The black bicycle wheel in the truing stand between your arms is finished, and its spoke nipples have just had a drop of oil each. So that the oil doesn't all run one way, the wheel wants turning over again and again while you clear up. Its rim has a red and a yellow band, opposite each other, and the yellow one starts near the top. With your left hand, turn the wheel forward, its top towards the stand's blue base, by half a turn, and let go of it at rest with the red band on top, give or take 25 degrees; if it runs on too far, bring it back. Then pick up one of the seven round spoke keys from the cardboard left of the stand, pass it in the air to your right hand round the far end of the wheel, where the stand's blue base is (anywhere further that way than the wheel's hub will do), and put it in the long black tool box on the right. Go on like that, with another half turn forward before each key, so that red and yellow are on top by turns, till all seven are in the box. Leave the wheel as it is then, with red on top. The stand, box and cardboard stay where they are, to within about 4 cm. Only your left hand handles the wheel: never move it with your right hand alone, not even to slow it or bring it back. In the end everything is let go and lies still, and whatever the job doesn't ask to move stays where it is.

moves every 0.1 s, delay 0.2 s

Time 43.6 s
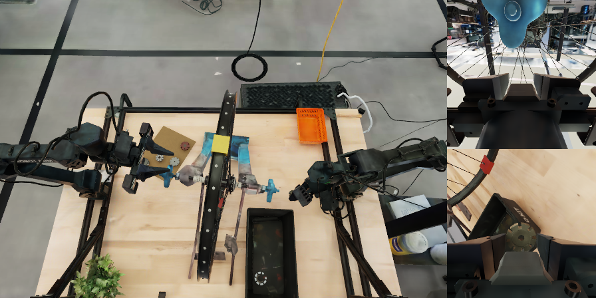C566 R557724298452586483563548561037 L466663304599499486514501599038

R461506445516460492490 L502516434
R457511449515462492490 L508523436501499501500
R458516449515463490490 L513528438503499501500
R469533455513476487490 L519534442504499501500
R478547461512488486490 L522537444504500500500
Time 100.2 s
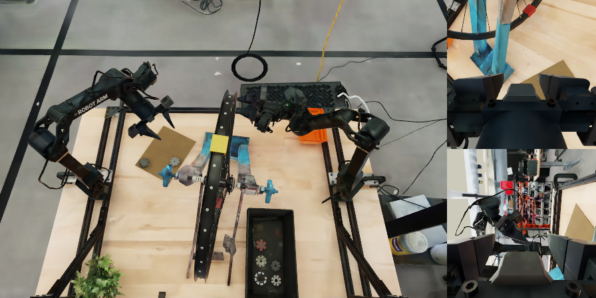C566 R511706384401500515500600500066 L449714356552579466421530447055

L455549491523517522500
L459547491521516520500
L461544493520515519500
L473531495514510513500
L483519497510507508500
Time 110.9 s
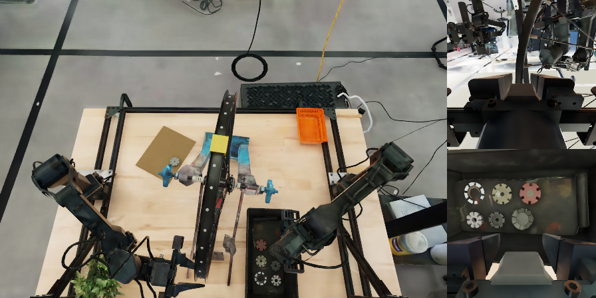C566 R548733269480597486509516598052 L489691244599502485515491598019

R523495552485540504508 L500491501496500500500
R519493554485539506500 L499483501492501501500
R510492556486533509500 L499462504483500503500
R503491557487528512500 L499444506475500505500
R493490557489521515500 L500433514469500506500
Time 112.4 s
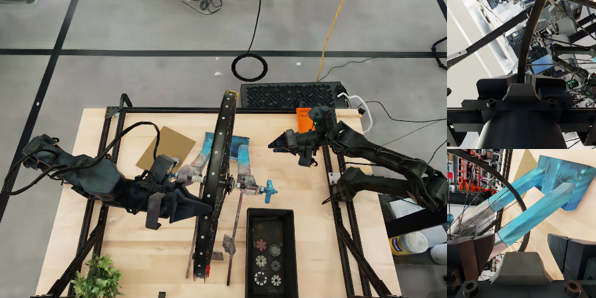C566 R539714347409541496539590520066 L495629278599500484506591541011

R478487552494509519500 L511492567468501506500
R475487551494509519500 L512502568469501507500
R474487550494509518500 L513508567469501507500
R467490539495507514500 L512519565468501507500
R461494529497505509500 L512526563468501507500
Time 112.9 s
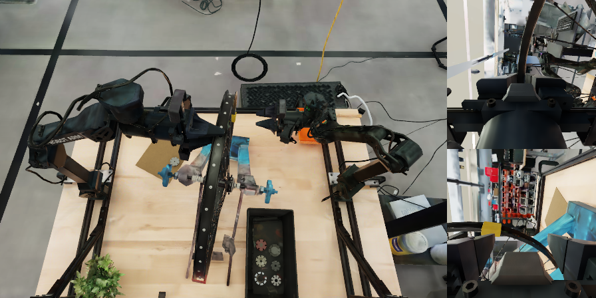C566 R525707376401506511507600503066 L501625317599501485496598480011

R466497515499502504500 L512534560468501507500
R475498508 L512539557468502506500
R488500503 L511548552468502506500
R496501500 L510553547468502507500
L509559540467501507500
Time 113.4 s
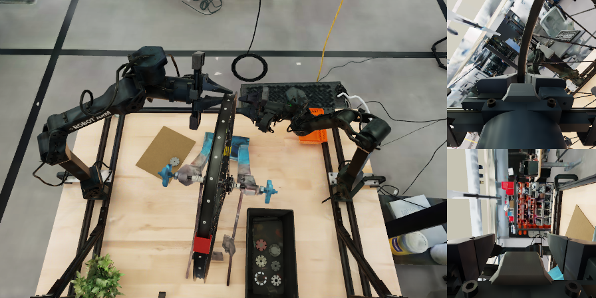C566 R511706384401499515499600501066 L505640346599501486490574433011

L508563533467501507500
L507563526469501506500
L506561518471502505500
L504545510479501504500
L503529504487501502500
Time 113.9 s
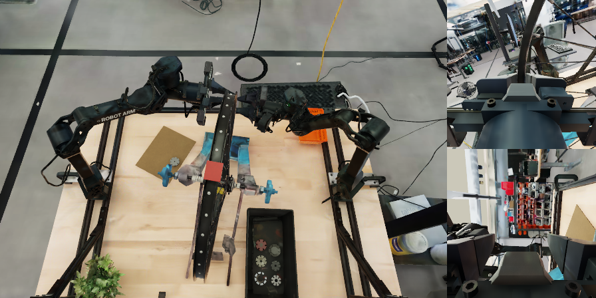C566 R511706384401499515499600501066 L508670364599502486486525404011

L503512501495500501500
L502504499
hold
hold
hold
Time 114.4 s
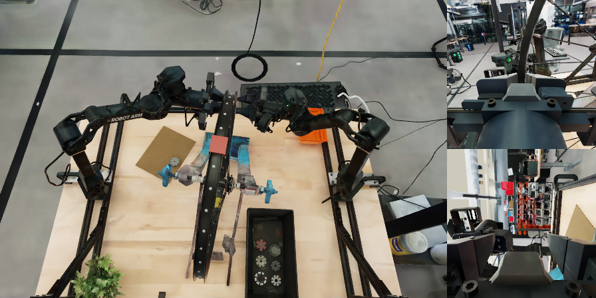C566 R511706384401499515499600501066 L508679366599501485485508401011

L501502499
L501501498
hold
L501501499
L502502499
hold
L501501498
L501501498
L502501499
hold
L501500499500501500527
L500502499500501500527
L491501502500500500517
L482501504
L465511502505503507500
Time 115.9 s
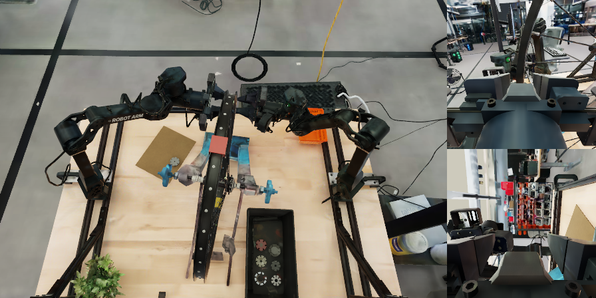C566 R511706384401499515499600501066 L507680365599502485485508401037

L452521499510507514500
L447537494517512524521
L449547490522515530521
L451551487524517533512
L452552488524517533500
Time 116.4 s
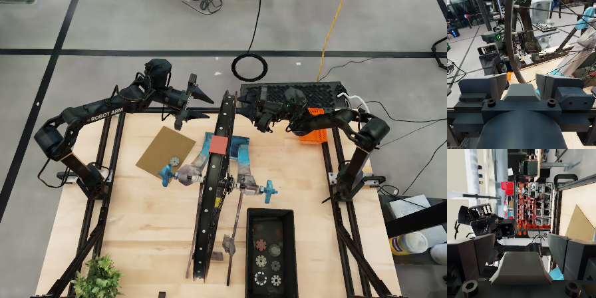C566 R511706384401499515499600501066 L488690364593528475470518407050

L456555489523516533500
L459557488523516532500
L463560488524516532500
L466563487523516533500
L470561489522515531500
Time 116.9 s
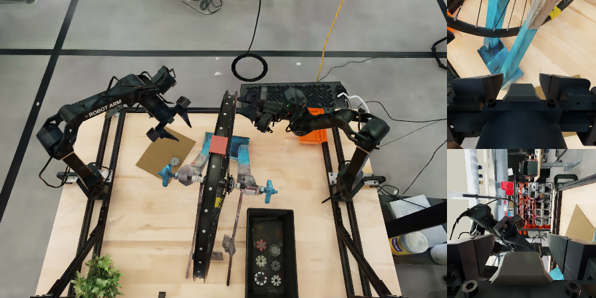C566 R511706384401499515499600501066 L464717357550583475430522433057

L474558489521514529500
L482542493515510521500
L489527495510506513500
L496512497504502505500
L498504499
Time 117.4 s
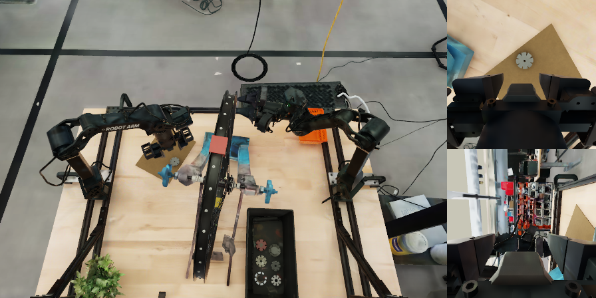C566 R511706384401499515499600501066 L451742351503600498409502458057

hold
hold
hold
L502508498
L503516496
L502528497
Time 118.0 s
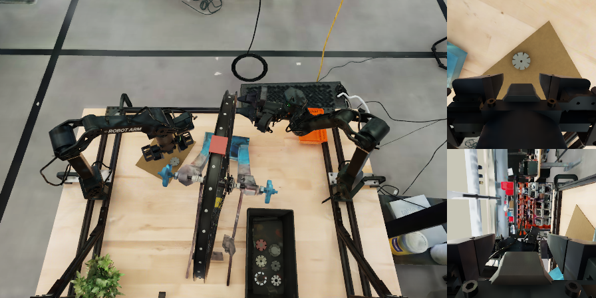C566 R511706384401499515499600501066 L450745351500600501409500459057

L503535498
L502529499
L502519500
L501509501500500500460
L499504500499500500460
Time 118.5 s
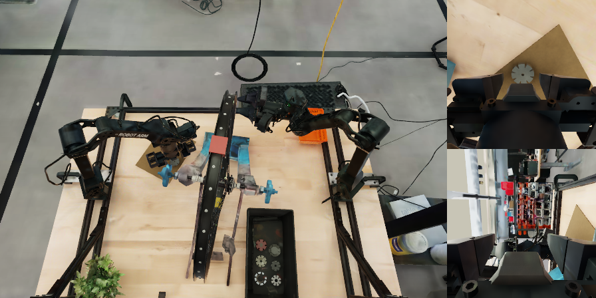C566 R511706384401499515499600501066 L452757350500600501409500459057

L500501500500500499460
L500501499500500500463
L499492500500500500463
L500482500500500500463
L506466506507508494490
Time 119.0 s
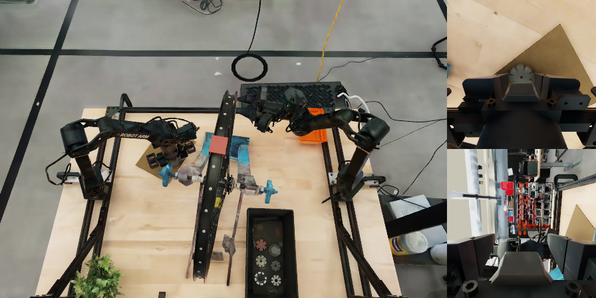C566 R511706384401499515499600501066 L451758350500600501409500459037

L512455512514515489490
L520455519522523483490
L523462523526526481490
L524465523528528480490
L524464523528528480490
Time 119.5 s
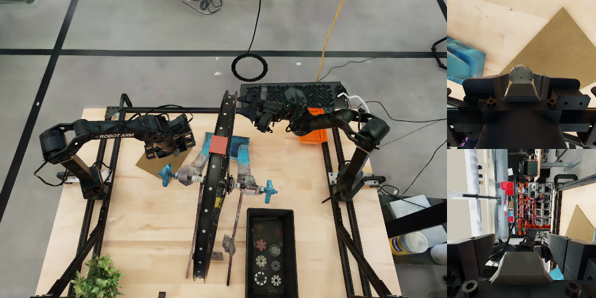C566 R511706384401499515499600501066 L457741355519596519404522483037

L525464522527529480490
L525464523528529480490
L528466521527529479490
L532467520527529479490
L536470519528529480490
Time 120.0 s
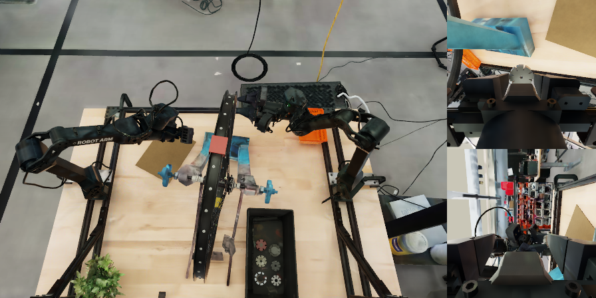C566 R511706384401499515499600501066 L470725367564567537424546547037

L538472518528529480490
L541475519528529480490
L544476519528528480490
L545480516527528481490
L544482515525527481490
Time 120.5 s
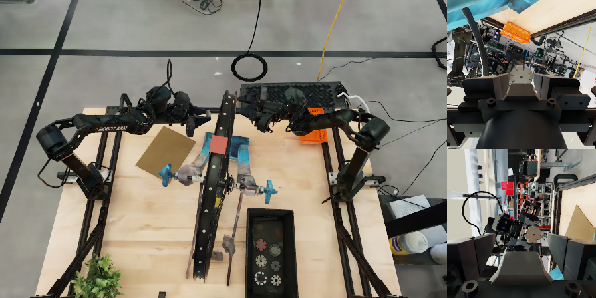C566 R511706384401499515499600501066 L489712378595525516476531592037

L532487512518519486490
L521492508512512491490
L509496504506505496490
L503498501502502499490
hold
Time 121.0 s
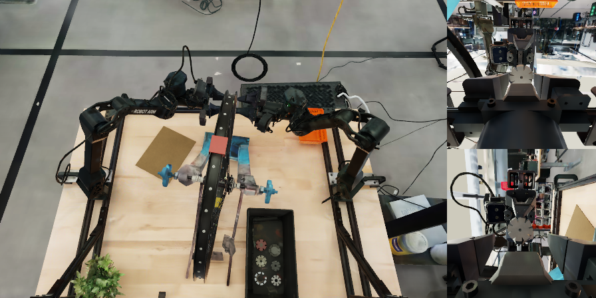C566 R511706384401499515499600501066 L506706384599501486514502599037

hold
hold
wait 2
R492500501
R485500503
R481499504
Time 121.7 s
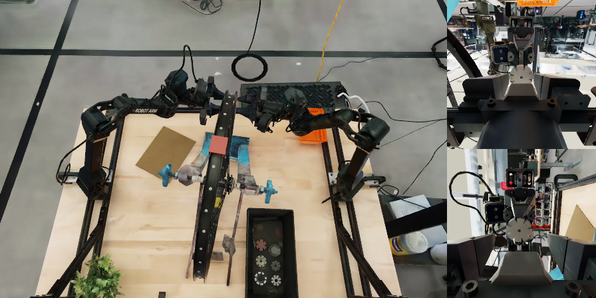C566 R510706384401499515499600501066 L507705384599500485515501599037

R481500504499500501500
R488500502500500501460
R496501501500500500460
R500500501500500500460
R499500500500500500464
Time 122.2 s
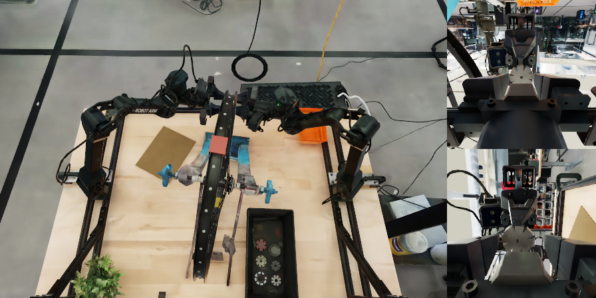C566 R503706385401498515498600501046 L507706384599500485515501599037

R500502501500500500464
R500502500500500500464
L499501500500500500519
L499500500500500500519
R509501500 L492499499500500500517
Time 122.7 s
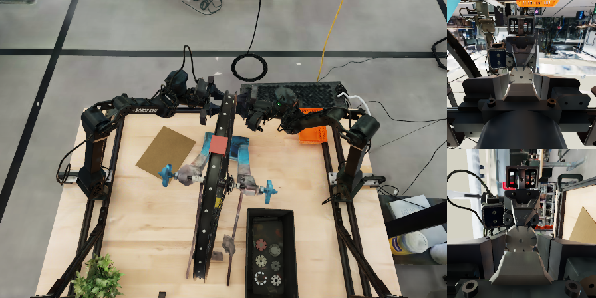C566 R503706385401498515498600501037 L506706384599501485515501599038

R517499500 L485499498
R532503487501498495490 L469498496
R543505474503495491490 L455496493
R542510456506492485490 L448495493
R535512445507490481490 L449495493
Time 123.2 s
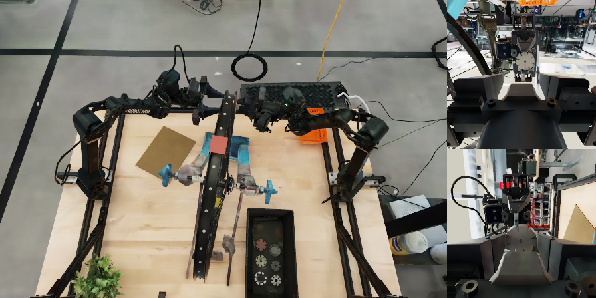C566 R512707382401503514503600500037 L498704383599500485515500599055

R532514438508489479490 L463496495
R532515437507488478490 L476499496500500501500
R532513438507489479490 L489500498
R532513439507489479490 L497501500
R533514439507489479490
